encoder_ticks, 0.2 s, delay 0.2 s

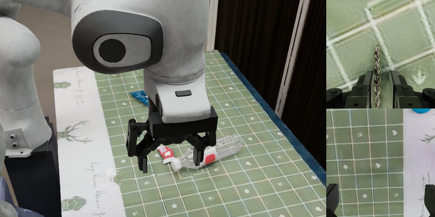R joints -1 -40 -1 -153 0 112 44, 329 -259 307, -1 1 -100, -100 1 1, 85. L joints 35 21 13 -139 -12 158 34, 320 614 25, 0 -1 -100, -36 -93 1, 17. Camera 214 -730 775, 17 79 -59, 98 -21 0
2039,1587,2037,304,2049,3325,2550,85,2442,2286,2190,467,1907,3851,2431,17

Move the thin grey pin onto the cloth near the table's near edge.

2039,1587,2037,304,2049,3325,2550,85,2457,2301,2180,476,1901,3859,2453,17
